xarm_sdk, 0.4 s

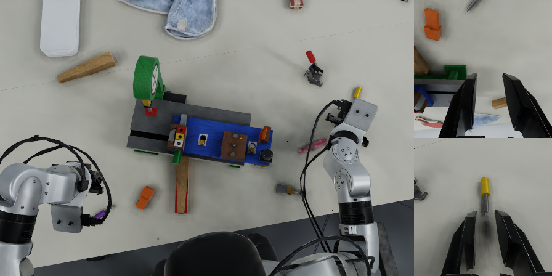R 308 -375 16, 69 -51 -51, -60 -80 0, 18. L 265 199 112, 23 -9 -97, 37 93 0, 27. Camera 81 8 926, 25 -5 -97, -21 -98 0
right.set_servo_cartesian([308.3, -375.1, 15.8, 179.6, -59.1, -36.3])
right.set_gripper_position(189)
left.set_servo_cartesian([264.9, 198.7, 112.4, -179.9, 14.4, 158.6])
left.set_gripper_position(285)

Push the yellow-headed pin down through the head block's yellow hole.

right.set_servo_cartesian([317.0, -383.1, 12.0, 179.4, -59.6, -35.9])
right.set_gripper_position(187)
left.set_servo_cartesian([264.9, 198.6, 112.4, -179.9, 14.4, 158.6])
left.set_gripper_position(288)
